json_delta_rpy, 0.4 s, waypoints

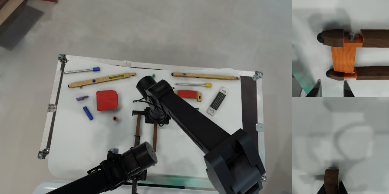R 302 -31 15, -21 1 -98, 1 -100 -1, 12. L 156 2 55, 0 -30 -95, 100 0 0, 24. Camera 226 3 759, 22 1 -98, 7 -100 0

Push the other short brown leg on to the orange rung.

{"right": {"position": {"x": -0.1, "y": -0.4, "z": 0.0}, "grip": 0.00}, "left": {"position": {"x": -1.8, "y": 1.5, "z": 7.3}, "rotation": {"roll": 0.2, "pitch": 0.6, "yaw": 0.2}}}
